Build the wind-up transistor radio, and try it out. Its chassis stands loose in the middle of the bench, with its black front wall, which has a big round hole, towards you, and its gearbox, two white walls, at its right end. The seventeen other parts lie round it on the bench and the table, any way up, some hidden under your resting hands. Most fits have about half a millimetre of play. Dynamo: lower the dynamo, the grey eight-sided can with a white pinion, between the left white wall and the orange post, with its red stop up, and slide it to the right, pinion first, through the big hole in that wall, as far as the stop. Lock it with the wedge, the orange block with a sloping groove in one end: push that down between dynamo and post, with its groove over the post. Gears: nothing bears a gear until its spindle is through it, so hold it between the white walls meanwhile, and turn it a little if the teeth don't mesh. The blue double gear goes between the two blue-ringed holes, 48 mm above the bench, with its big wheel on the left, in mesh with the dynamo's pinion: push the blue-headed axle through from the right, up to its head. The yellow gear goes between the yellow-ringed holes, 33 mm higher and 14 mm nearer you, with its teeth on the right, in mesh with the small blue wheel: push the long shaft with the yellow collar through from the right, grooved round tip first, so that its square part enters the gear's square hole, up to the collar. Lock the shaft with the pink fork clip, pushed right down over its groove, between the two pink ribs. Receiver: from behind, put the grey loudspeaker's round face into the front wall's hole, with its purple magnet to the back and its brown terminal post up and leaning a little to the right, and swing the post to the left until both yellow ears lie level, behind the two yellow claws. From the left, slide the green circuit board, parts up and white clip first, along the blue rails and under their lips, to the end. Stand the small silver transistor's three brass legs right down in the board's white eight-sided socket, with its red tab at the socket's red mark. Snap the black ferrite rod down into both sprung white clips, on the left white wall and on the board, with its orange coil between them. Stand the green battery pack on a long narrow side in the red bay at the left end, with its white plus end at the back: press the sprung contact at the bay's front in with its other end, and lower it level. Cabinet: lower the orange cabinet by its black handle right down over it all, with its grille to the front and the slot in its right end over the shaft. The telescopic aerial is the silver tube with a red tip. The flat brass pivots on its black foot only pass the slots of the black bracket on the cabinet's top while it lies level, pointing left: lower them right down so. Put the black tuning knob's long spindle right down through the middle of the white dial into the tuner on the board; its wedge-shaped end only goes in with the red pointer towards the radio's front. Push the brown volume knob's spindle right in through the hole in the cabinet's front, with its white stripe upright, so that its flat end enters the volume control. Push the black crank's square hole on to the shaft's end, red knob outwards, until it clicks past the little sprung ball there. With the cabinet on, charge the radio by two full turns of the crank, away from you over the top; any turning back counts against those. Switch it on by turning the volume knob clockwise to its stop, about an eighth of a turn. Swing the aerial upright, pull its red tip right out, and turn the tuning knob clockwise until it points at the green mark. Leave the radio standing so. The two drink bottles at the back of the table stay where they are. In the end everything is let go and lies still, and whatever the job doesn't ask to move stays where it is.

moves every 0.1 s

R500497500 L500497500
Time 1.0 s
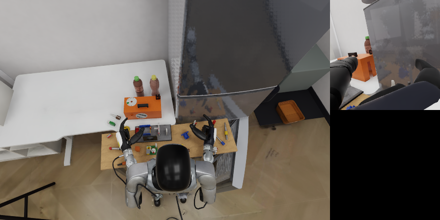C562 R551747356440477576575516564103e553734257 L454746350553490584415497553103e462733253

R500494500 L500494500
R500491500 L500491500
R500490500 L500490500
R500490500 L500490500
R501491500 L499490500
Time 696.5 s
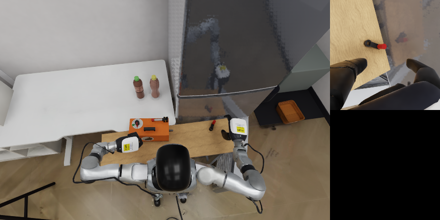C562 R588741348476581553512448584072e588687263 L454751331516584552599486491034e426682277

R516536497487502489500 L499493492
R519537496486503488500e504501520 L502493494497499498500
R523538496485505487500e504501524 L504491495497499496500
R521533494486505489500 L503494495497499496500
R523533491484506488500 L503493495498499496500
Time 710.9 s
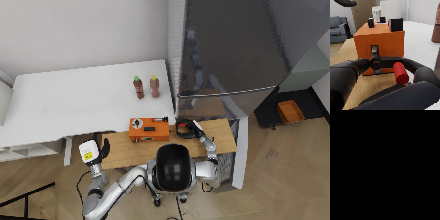C562 R523762352401505509509506599058e562736276 L419725324519550585450431552036e437684242

R494494498501499504490
R493494498501499504490
R494494498501499504490
R493494498500499504490
R494494498500499504490
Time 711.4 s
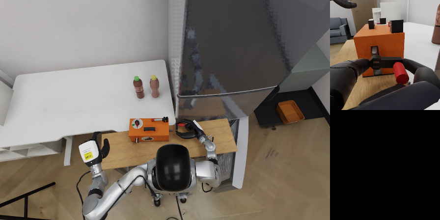C562 R523761352400504508508505599058e562736276 L419725324519550585450431552036e437684242

R496496498
R498499498
R498500499
hold
hold
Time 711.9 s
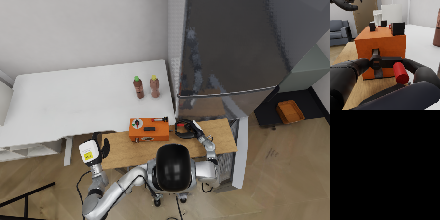C562 R522760351400502508508506600058e562736276 L419725324519550585450431552036e437684242

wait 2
R499500500505498501490
R497500500509497501490
R496501500508497501490
R496502499505498500490
R497503500
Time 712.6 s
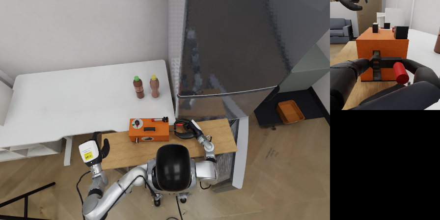C562 R520760351400499504504497600058e560737280 L419725324519550585450431552036e437684242

R499502500
hold
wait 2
R499501500
R498501500501500500490
R497501500
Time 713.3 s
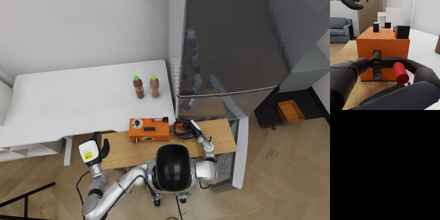C562 R519760351400499504504496600058e560737280 L419725324519550585450431552036e437684242

R497500501
R497500501
R496500500
R495500500
R495500500
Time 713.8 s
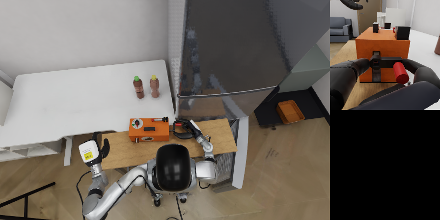C562 R518760351400499504504495600058e559737280 L419725324519550585450431552036e437684242

R495501500
R495500500
R500500500
hold
hold
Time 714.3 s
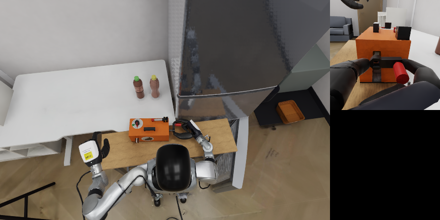C562 R518760351400500504504495600058e559737280 L419725324519550585450431552036e437684242

hold
hold
R502501501
R504501501500501502490
R504500500
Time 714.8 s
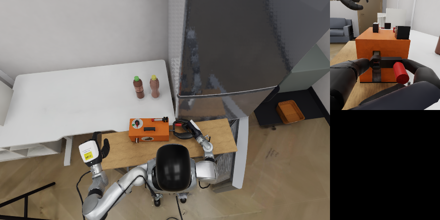C562 R518761351400498504504496600058e559737280 L419725324519550585450431552036e437684242

R504498500
R503497500
R502497500
R502498500
R502499500
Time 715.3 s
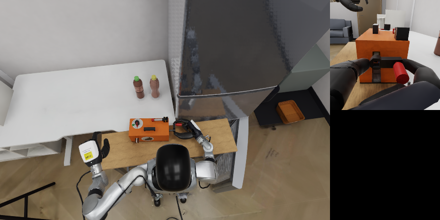C562 R519760351400497504504496600058e559737280 L419725324519550585450431552036e437684242

R502500500
R502500500
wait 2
R500500500
R499499500500500501490
R498499500
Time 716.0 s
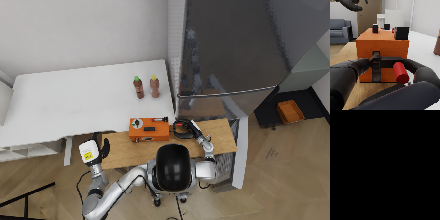C562 R519760351400497505505496600058e559737280 L419725324519550585450431552036e437684242

R497499500
R496500499
R496500499
R495501500
R494501499
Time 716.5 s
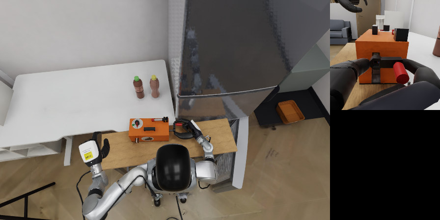C562 R519760351400496506506495600058e559737280 L419725324519550585450431552036e437684242

R494502499
R495501499
R495501499
R495501499
R495501499
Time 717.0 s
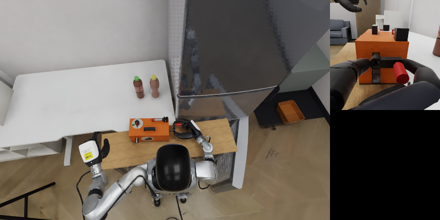C562 R518760351400497506506496600058e559737280 L419725324519550585450431552036e437684242

R495501499
R500500500
R500500500
hold
hold
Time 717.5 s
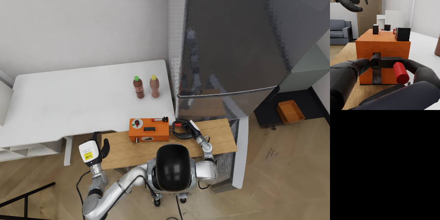C562 R518760351400497505505496600058e558737280 L419725324519550585450431552036e437684242

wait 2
R503500500
R505500500
R506500501
R507501502
R506502502
R504504502
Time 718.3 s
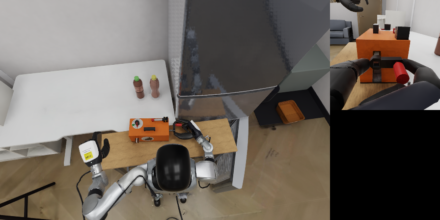C562 R519761351400497504504496600058e559737281 L419725324519550585450431552036e437684242

R503503502
R502502501
R502500500
hold
hold
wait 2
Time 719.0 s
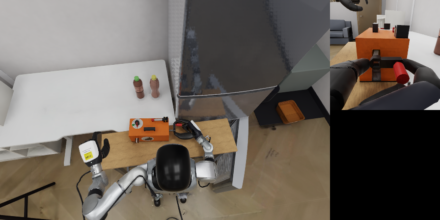C562 R519761351400497505505496600058e559737282 L419725324519550585450431552036e437684242

R500500500
R499500500
R498501500
R498501501499500499490
R497501500
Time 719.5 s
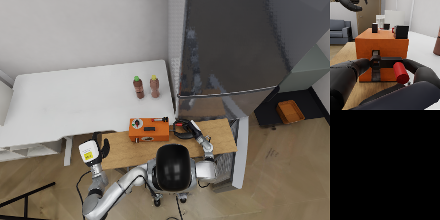C562 R519761352400497505505496600058e559737281 L419725324519550585450431552036e437684242

R496501500
R496501499
R495502499
R495501499
R494501499
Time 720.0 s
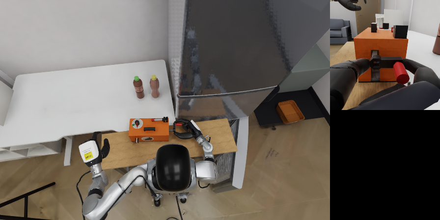C562 R519761352400497506506496600058e559737281 L419725324519550585450431552037e437684242

R494501499
R500500500500500500490
hold
hold
hold
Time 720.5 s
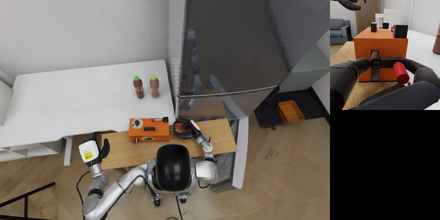C562 R519761352400498506506496600058e559737281 L419725324519550585450431552037e437684242

hold
R501500500
R502500499500499500490
R503500499
R503498499
R502496500501499501490
R501495500
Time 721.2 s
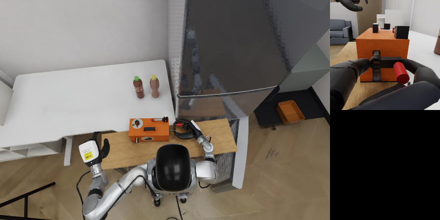C562 R519761351400497505505496600058e559737281 L419725324519550585450431552037e437684242

R501497500
R501499500
hold
hold
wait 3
R499499500
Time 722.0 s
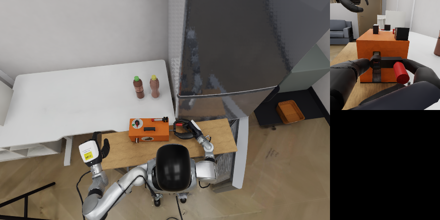C562 R519760351400497504504496600058e559737281 L419725324519550585450431552037e437684242

R498499500
R497500500
R496501500
R495502500499500499490
R495502499
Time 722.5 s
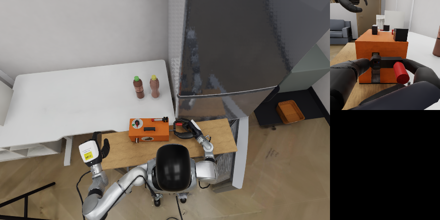C562 R519759352400497505505496600058e559737280 L419725324519550585450431552037e437684242

R494501499
R494501499
R494502499
R494502498
R500500500500500500490
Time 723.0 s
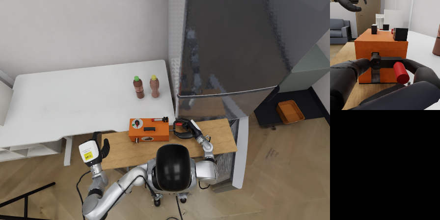C562 R519760352400498506506496600058e559737280 L419725324519550585450431552037e437684242

hold
hold
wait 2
R497501500499500501490
R495501500497499502490
R493501500498499502490
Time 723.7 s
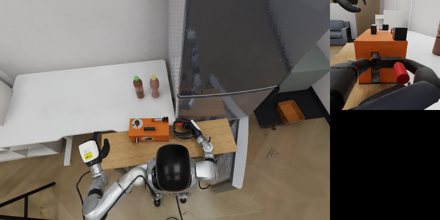C562 R519760352400497506506497600058e559737280 L419725324519550585450431552037e437684242

R491501499
R492500499
R492501498
R492501497
R493501498
R493500498
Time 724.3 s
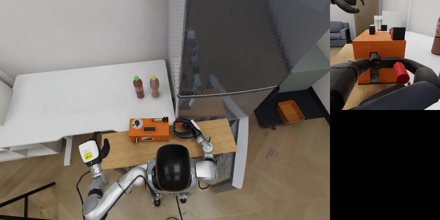C562 R519760353400496507508498600058e559737280 L419725324519550585450431552037e437684242

R493500497
R500500500500500500490
R500500500
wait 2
R499502497494498500490
R501503495489497500490
R500502495491497500490
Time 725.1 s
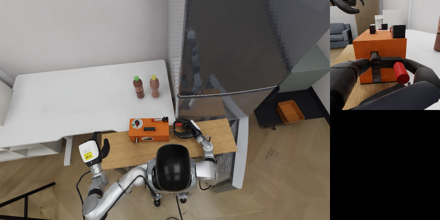C562 R519761352400497506506504600058e559737279 L419725324519550585450431552037e437684242

R500501497495499501490
R500499498503500501490
R500498498509500500490
R500497499513500500490
R500497500515500499490
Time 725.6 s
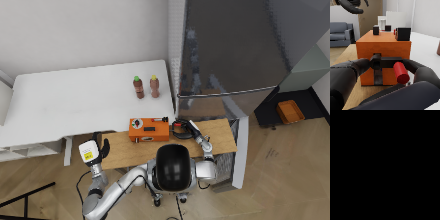C562 R517760351400495503503497600058e559737280 L419725324519550585450431552037e437684242

R504499502510501499490
R505500502505501499490
R505502502497501500490
R504503502491502500490
R504503502487502500490
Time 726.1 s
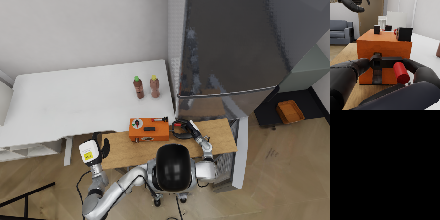C562 R517760351400496503503496600058e558737281 L419725324519550585450431552037e437684242

R503502502485501500490
R503501501490501500490
R503500500494501500490
R503499500503502500490
R503498501509502500490
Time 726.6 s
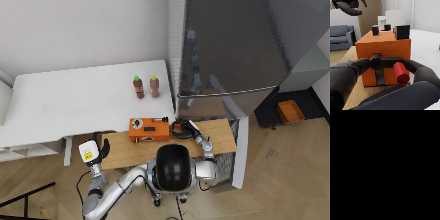C562 R517760351400496503503505600058e559737279 L419725324519550585450431552037e437684242

R503498501513502499490
R504498502515501499490
R504499502510501499490
R504500502505501499490
R505501502497502499490
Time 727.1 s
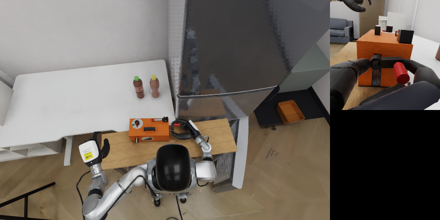C562 R516760351400495502503491600058e557738283 L419725324519550585450431552037e437684242

R505503503491502500490
R505502502492502500490
R504500502495501500490
R504500501
R504500501
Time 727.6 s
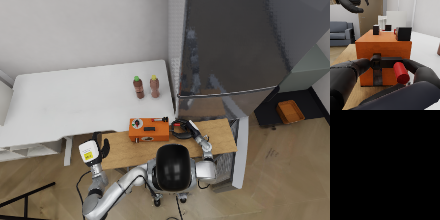C562 R516760351400496503503498600058e558737280 L419725324519550585450431552037e437684242

R505500501
R505500501
R505501501
R503500501
R502500501
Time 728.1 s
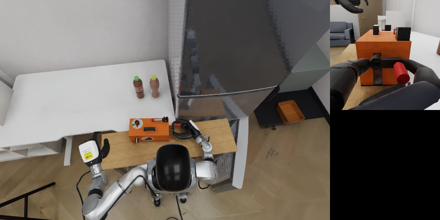C562 R517760351400496503504499600058e559737280 L419725324519550585450431552037e437684242

R502500501
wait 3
R499500502
R496500503501502500490
R494500503
R492500502
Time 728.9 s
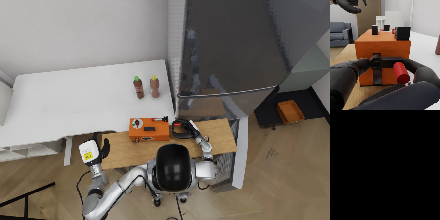C562 R517760351400496505506498600058e558738279 L419725324519550585450431552037e437684242

R491499501
R490499500
R490499500
R490500500
R490500501
